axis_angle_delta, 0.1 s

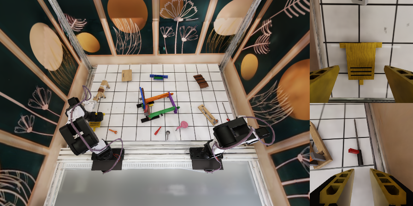R 163 -512 42, 68 -9 -73, -9 -100 4, 31. L 232 431 57, 30 0 -95, 0 -100 1, 93. Camera -182 3 951, 51 1 -86, -1 -100 -1

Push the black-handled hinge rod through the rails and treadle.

right position: 1.7 -0.5 -1.6; rotation: 0.29 -0.91 -0.29 1.5; gripper: 3.0
left rotation: -0.94 -0.27 -0.20 0.1; gripper: 9.3
